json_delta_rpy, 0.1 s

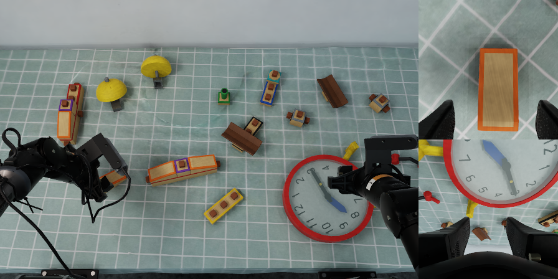R 234 -297 138, 52 -2 -85, -2 100 -4, 47. L 247 246 56, 16 -21 -97, -80 -60 0, 54. Camera -7 -3 852, 40 0 -92, 1 -100 0

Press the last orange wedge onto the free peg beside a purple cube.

{"right": {"position": {"x": 0.4, "y": 0.1, "z": -0.2}, "grip": 0.48}, "left": {"position": {"x": 0.2, "y": -0.8, "z": -4.6}, "rotation": {"roll": -0.1, "pitch": 0.4, "yaw": -0.3}, "grip": 0.56}}
